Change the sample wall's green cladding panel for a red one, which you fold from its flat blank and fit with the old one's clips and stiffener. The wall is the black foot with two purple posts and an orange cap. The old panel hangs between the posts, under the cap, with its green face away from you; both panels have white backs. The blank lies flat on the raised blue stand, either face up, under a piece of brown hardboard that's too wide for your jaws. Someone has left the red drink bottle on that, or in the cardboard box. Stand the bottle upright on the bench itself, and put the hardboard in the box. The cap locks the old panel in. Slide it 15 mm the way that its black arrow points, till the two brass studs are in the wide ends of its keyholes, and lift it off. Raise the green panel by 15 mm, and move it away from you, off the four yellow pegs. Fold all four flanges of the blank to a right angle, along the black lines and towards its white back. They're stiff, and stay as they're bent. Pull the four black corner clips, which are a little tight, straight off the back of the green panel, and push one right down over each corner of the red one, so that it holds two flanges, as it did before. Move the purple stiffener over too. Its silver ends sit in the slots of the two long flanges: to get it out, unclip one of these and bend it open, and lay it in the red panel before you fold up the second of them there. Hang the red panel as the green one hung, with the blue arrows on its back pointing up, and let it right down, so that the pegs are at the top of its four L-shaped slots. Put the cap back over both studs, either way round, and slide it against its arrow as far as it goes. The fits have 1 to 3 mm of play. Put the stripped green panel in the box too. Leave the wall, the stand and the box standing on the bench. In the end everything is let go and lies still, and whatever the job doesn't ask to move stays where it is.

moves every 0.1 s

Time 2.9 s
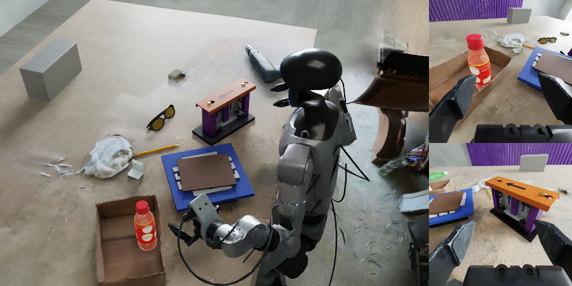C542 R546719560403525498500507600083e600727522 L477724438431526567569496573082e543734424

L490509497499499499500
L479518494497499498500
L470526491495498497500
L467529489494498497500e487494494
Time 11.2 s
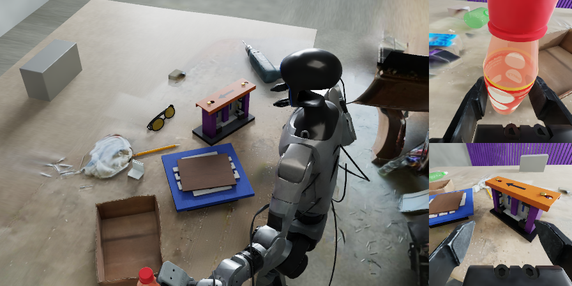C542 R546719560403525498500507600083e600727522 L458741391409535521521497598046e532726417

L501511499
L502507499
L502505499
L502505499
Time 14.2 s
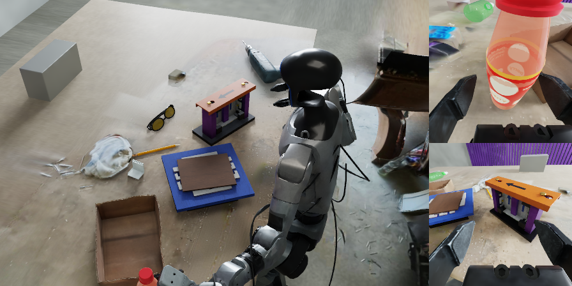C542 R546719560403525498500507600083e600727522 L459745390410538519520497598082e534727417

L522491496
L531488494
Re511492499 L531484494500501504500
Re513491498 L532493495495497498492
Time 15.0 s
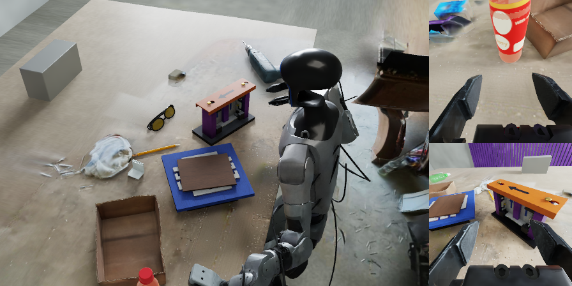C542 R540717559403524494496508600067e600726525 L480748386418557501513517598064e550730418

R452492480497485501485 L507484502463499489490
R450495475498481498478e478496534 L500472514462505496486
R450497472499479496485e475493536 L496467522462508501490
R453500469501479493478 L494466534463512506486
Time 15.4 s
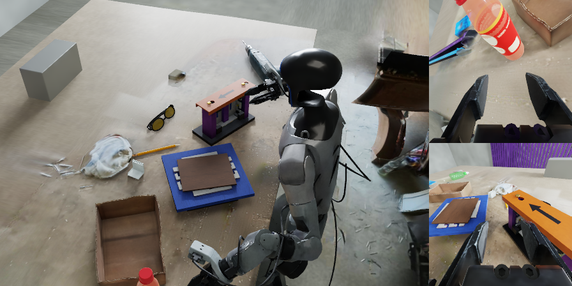C542 R522714551407525473474508596040e592724537 L481740390421558479520556580046e556730419

R456502468503480492485 L492465542464516510490
R461505467505481490478 L493469552467520514486
R464507468506482489484 L494473556469522517491
R468510469508484489478 L497479561472526519495
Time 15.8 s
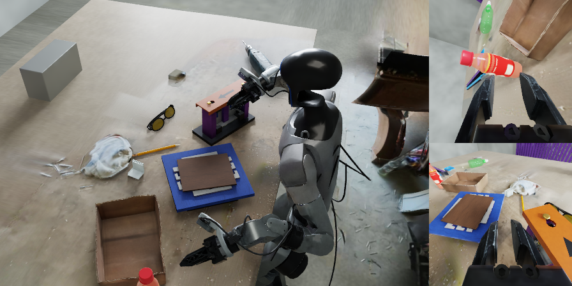C542 R508715539419537454452505588010e579720547 L479731406409537480524584548031e565730423

R471511471509485489485 L499484564474528520500
R475512473509486491500 L504491565478531521500
R477511475510488492500 L507496563481532521500
R480512477510490493500 L513504559485533519500
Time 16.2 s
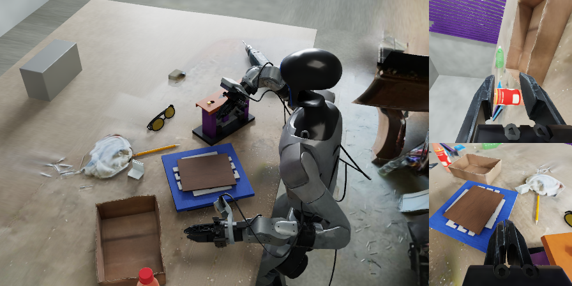C542 R499718528433550445438502578000e567715551 L480728426401511506512598517031e574726424

R481512478510490493500 L516508557487535519500
R483513481509491494500 L521513550490536516500
R484513483509492495500 L525517546492537514500
R485512484508493497500 L528519537495538510500
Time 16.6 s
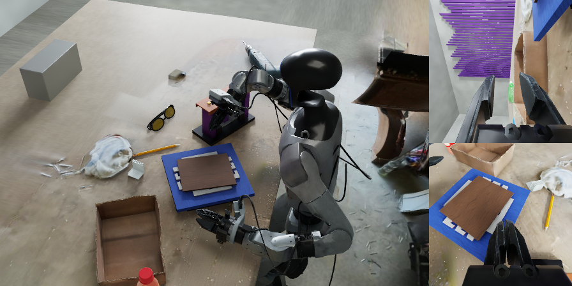C542 R494723521445561443429501570000e558712551 L486731444412495548495600501031e572722418

R484511485508494498500 L530521532496538508500
R485511487508494499500 L528520523498538504500
R485511489507495499500 L527520517499536500500
R486510491506495499500 L521518509498534496500
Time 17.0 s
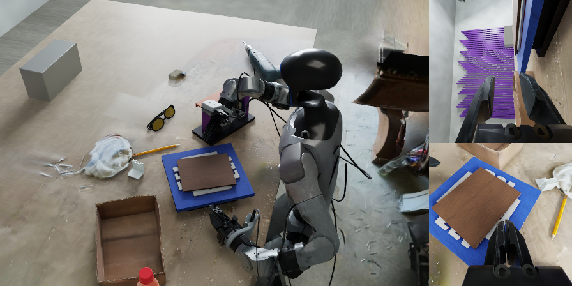C542 R491729515452567444423499564000e553711549 L495737454444493583489599501031e560720409

R486509493505496499500 L516516504498530493500
R486509496504497500500 L509514499498524492500
R487507497503497500500 L504511497498519492500
R488505498501498500500 L502509496498513493500
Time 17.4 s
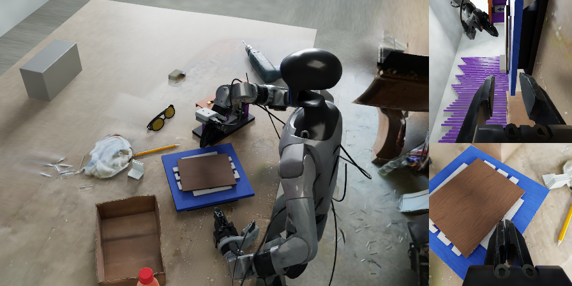C542 R488735513457571445421500561000e549711547 L499741455472499596495600500031e546717406

R488502500 L501506496499509494500
R489500500499499501500 L500504497499506495500
R490497500 L499502497499504497500
R491495500 L498501498
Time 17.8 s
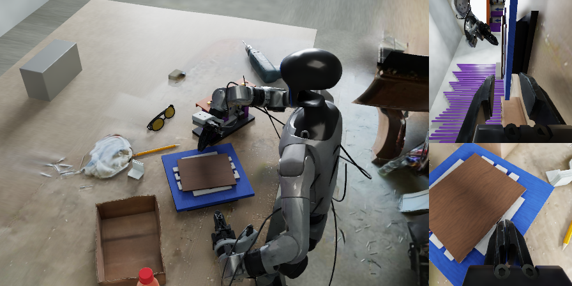C542 R486738513459572443421503561000e548711546 L500743455480501598500600499031e541716406

R492494500500500502500 L498499498
R492492500 L497498499
R493491500 L496498499
R493490500500499504500 L496498499
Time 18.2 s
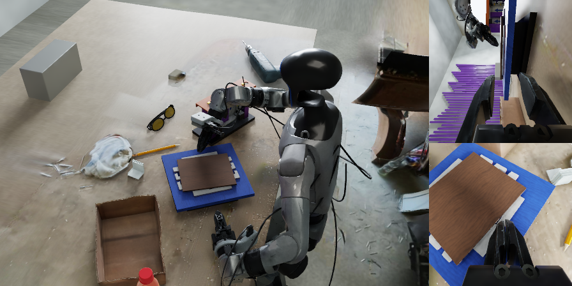C542 R486739513460572443421504561000e547711546 L500744455481502598501600498031e541716406

R494490500500499504500 L496498499
R493491500500500504500 L497497498
R494491501501500503500 L496497499
R494491501501500503500 L497497499
R494491501501500503500 L497497499
R494491501501500503500 L496497499
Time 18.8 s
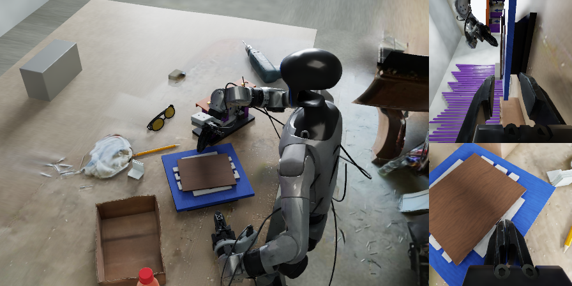C542 R485738513460571443420503560000e547711546 L500744455481502598501600498031e541716406

R494491501501500503500 L497497499
R495493501 L497497499
R497495501 L497497499
R498497501 L497497499
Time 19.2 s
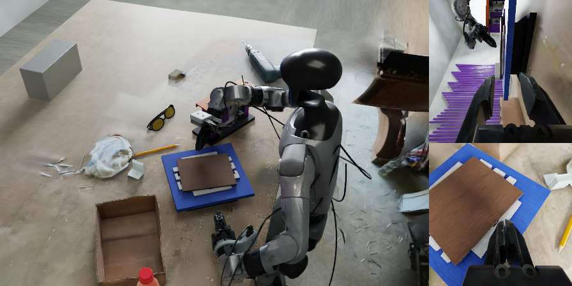C542 R485737513459571443420502560000e547711546 L500744455481502598501600498031e541716406

R498497501 L497497499
R498497500 L497498499
R498497500 L498498499
R498497500
R498497500
R499498500
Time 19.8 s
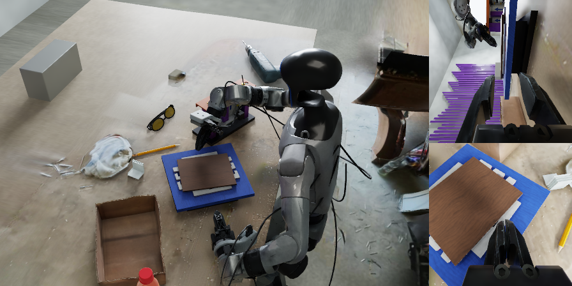C542 R484737513459571443420502560000e547711546 L499743455480502598501600498031e541716406

hold
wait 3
R499505500
R498511501
R498514501
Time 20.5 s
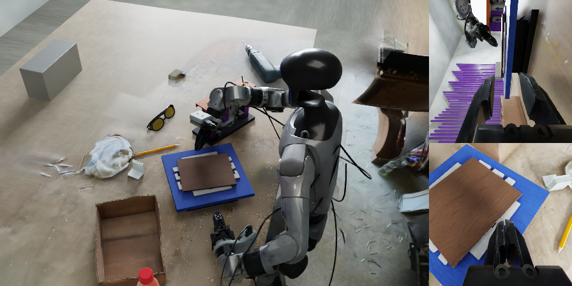C542 R484738513458570443420501560000e547711546 L499743454480502598501600499031e541716406

R500515501499500500500
R500513500
R501512500
R500508500
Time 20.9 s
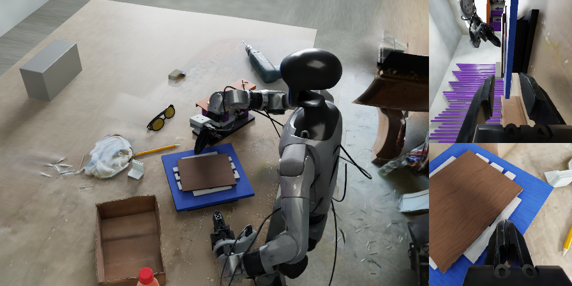C542 R484741513458570442420501560000e547713545 L499743454480502598501600499031e541716406

R501505500
R502504494
R504504488
R506504483
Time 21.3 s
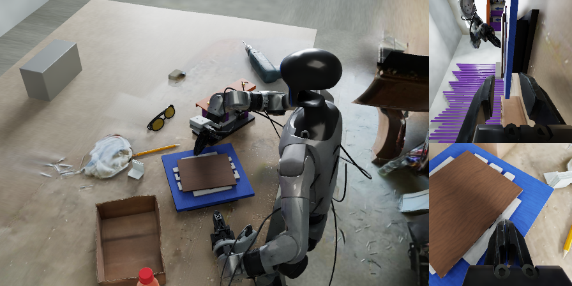C542 R483742513456570443421500561000e547713544 L499743454480501598501600499031e541716406

R507504481
R507504483
R506504482
R507505482
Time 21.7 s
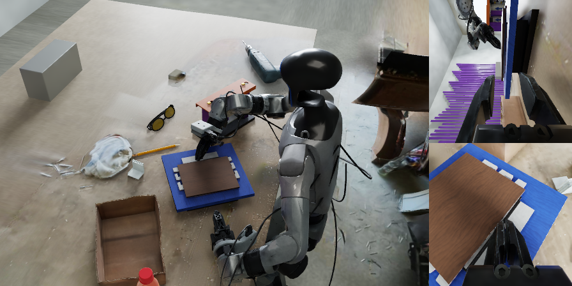C542 R485742506457569442420500560000e547715542 L499743454480501598501600499031e541716406

R507505483
R507505483
R507505482
R507505482
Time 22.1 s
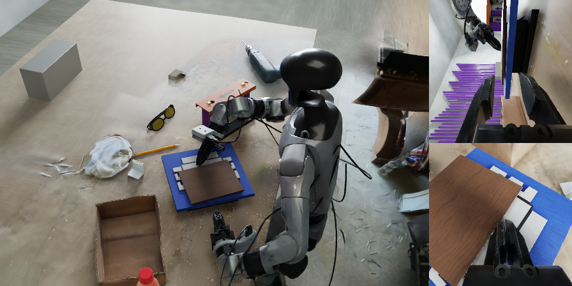C542 R486742500457569442420500560000e546717540 L499743454480501598501600499031e541716406

R507505482
R507505483
R507505483
R507505483
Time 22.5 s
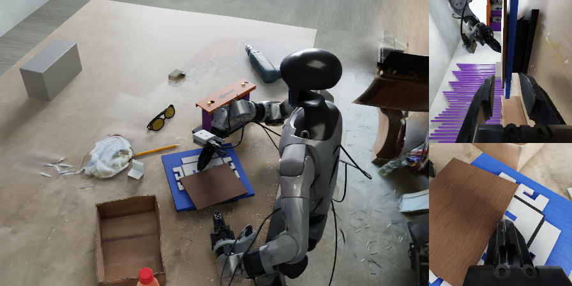C542 R486742495456569442420500560000e545718537 L499743454480501598501600499031e541716406

R507505482
R506506488
R505505494
R504494499
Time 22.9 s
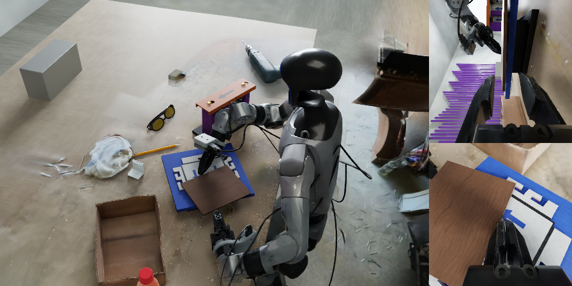C542 R487742491457570443420500560000e544719535 L499743454480501598501600499031e541716406

R504482501
R503476502
R503478500
R503489499
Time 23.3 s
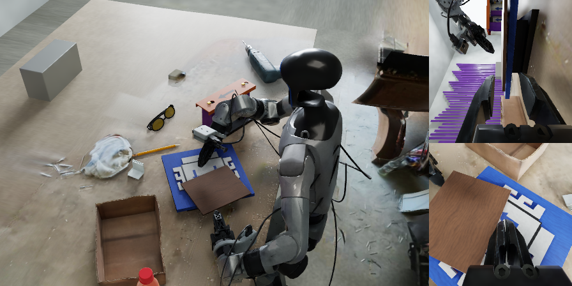C542 R487734493456570443421500561000e541716536 L499743454480501598501600499031e541716406

R503496498
R503501498
R502501498
R502501498
R502501498
R502501498
R502501498
R502501498
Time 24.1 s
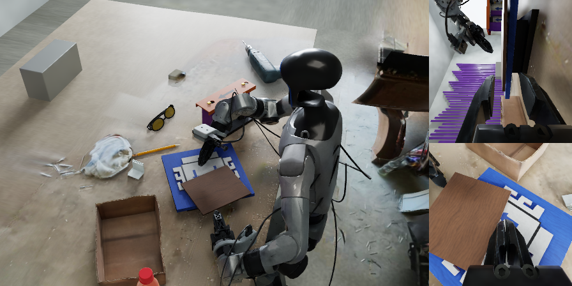C542 R487734493457570443421501561000e541715536 L499743454480501598501600499031e541716406

R502501498
R501501498
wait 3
L506500506501493500500
L512499512501486501500
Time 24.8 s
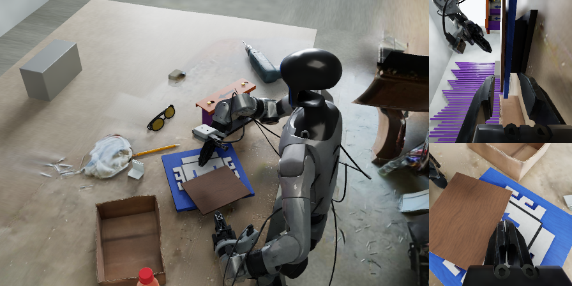C542 R488734492457570443420501560000e541715536 L501744455475502597503600498031e545717406

L515496517502481502500
L512492518501480504500
L509492519501481504500
L507493519501484503500
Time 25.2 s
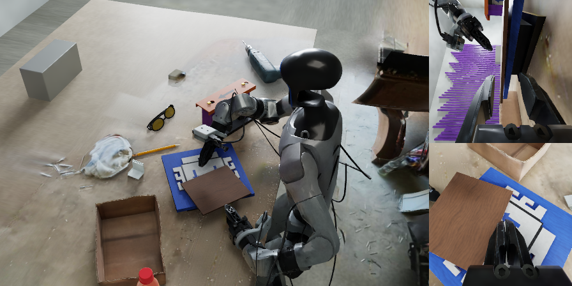C542 R488734492458570443420501560000e541716536 L505743461453500588502600500031e562719409

L500494519500491503492
L496496518500496501492
L495498518500500500495
L495499517
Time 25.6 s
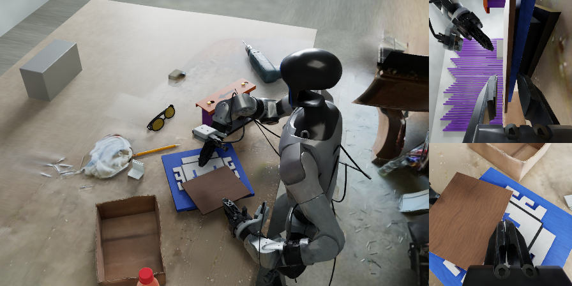C542 R488734492458570443420501560000e541716536 L503742466448500585499600499023e565722413

L498499511
L502499507
L503499504
L503499504
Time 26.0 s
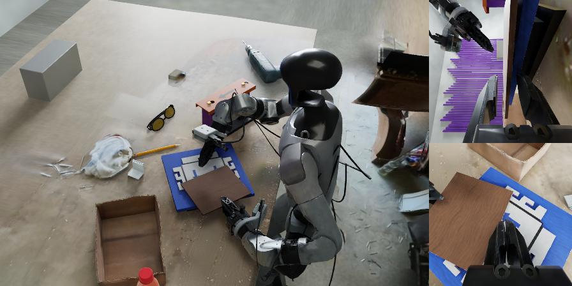C542 R488734492458570443420501560000e541716536 L502742467448500586499600499023e565723413

L503499504502500499477
L503499504502500499477
L503499503502500499490
L503499503
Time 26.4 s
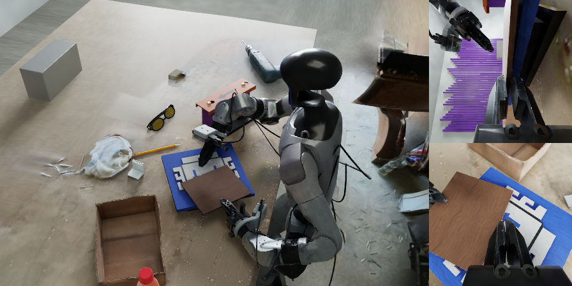C542 R488734492458570443420501560000e541716536 L502742467448500585499600499005e565722413

L503499503
L503499503
L503491503
L503483503
L502479502
L499480501
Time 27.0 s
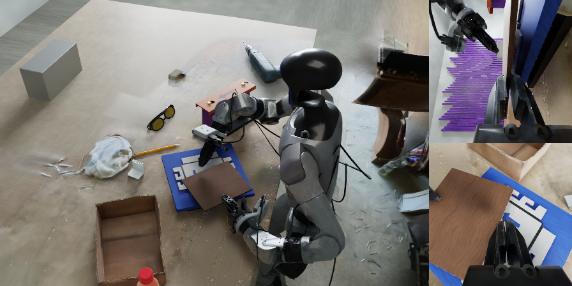C542 R488734492458570443420501560000e541716536 L503738468448500585500600500005e566721413

L499487501
L500493501
L500497500
L500498500
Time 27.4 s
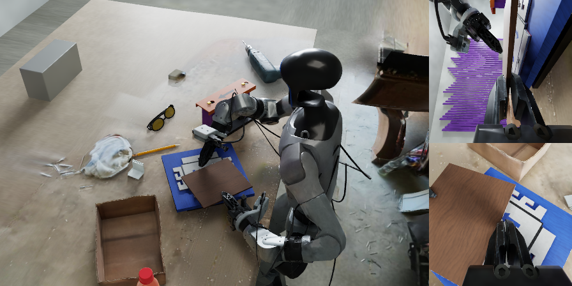C542 R488734492458570443420501560000e541716536 L503736468448500585500600501005e566720412

L501498500
L500498500
L500498500
L500498500
L500498500
L500498500
L500498500
L500498500
L500498500
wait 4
L495495485496493496496
L490491469492486492496
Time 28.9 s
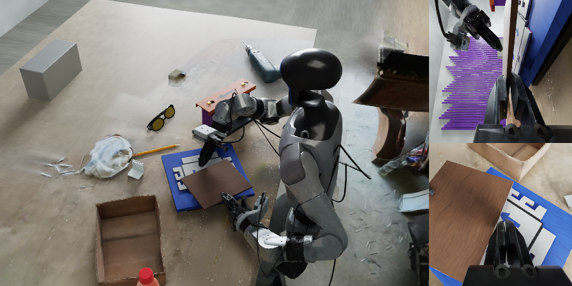C542 R488734492458570443420501560000e541716536 L503736465445504583503600498005e568718411

L477484456489477488496
L465477452487472488496
L455473455487470489496
L450471459486470489496
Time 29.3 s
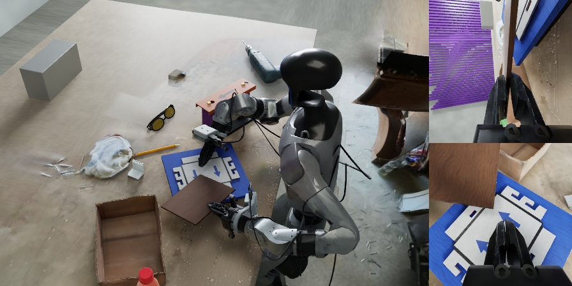C542 R488734492458570443420501560000e541716536 L491729449424526560521597485005e570710408

L450473467488472490496
L452476471490474491496
L454480474492475491496
L454483474492475491496
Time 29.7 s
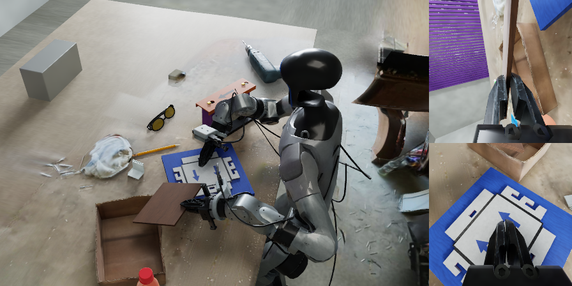C542 R488734492458570443420501560000e541716536 L474720442415540534536592481005e555712404

L454487476494474490496
L454490476494473489496e429489504
L456493474496473488496e435483509
L460496474497474488496
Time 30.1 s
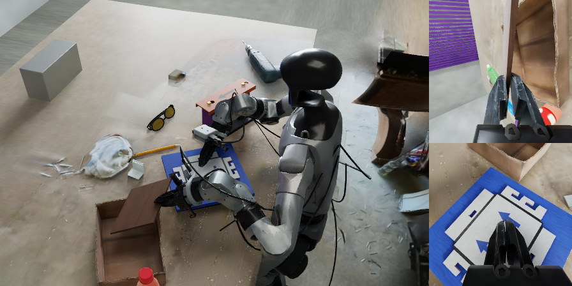C542 R488734492458570443420501560000e541716536 L459716438416552511551585488005e531708405

L465503475499476486496
L468504476500477486496
L474505478502479486496
L479508479503481485496
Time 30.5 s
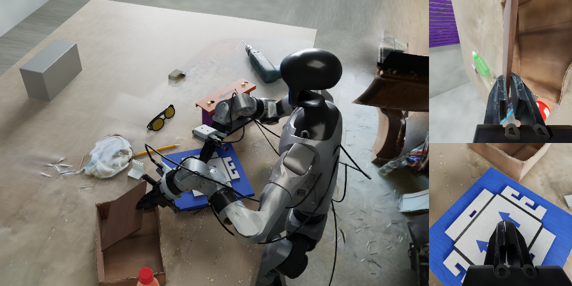C542 R488734492458570443420501560000e541716536 L449717433426567494567575502005e517702411

L484508481503483488496
L487506484504485490496
L492501488502490495496
L494494490500494500496
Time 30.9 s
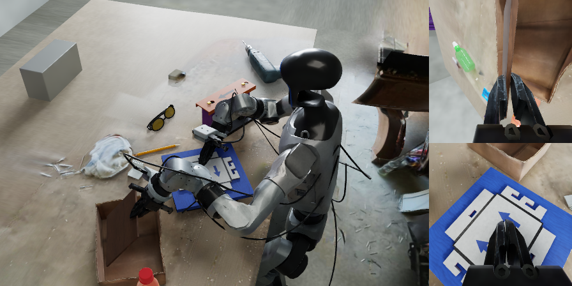C542 R488734492458570443420501560000e541716536 L447722430437577489576564514005e512701415

L495490492499496503496
L494488494499497504496
L494487494499497504496
L494486495499498505496
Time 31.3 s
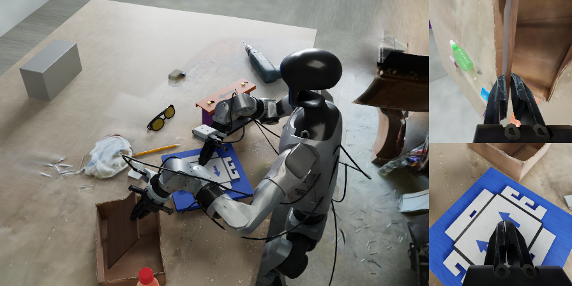C542 R488734492458570443420501560000e541716536 L447723430438578488577563514005e512701415

L494486495500498505496
L494486495500498505496
L494486495500497505496
L494487495500497505496
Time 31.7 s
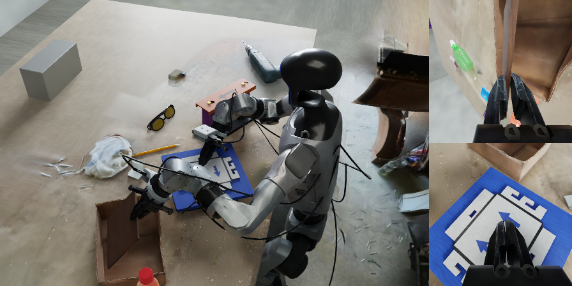C542 R488734492458570443420501560000e541716536 L447723430438578488576563514005e512701415

L494487495500497505496
L494487495499498505496e499494499
L494487495499498505496e499493499
L495488496500498504496
L495487497500498505496
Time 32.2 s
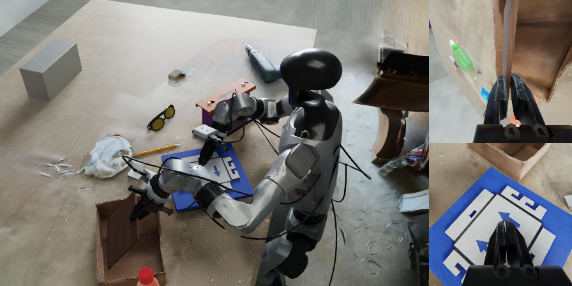C542 R488734492458570443420501560000e541716536 L447723430438578487577563514005e512700415

L495485496500498505496
L494485496500498505496
L494486495500498505496
L494486496500498505496
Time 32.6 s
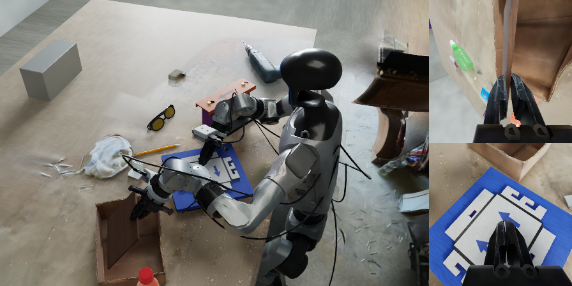C542 R488734492458570443420501560000e541716536 L447723430438578488576563514005e512700415

L494486495500498505496
L494486495500497505496
L494486495500497505496
L494486495500497505496
L495486495499498505496
L494486495500498505496
L495488495499498504496
L496489496500498504496
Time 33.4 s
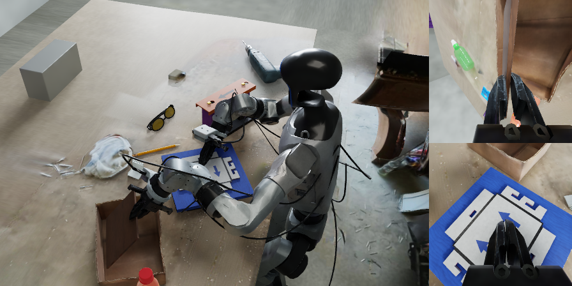C542 R488734492458570443420501560000e541716536 L446722430437577487576564515005e512700415

L496489496499498504496
L496490496499498503496
L496491496499498503496
L496491496499498503496
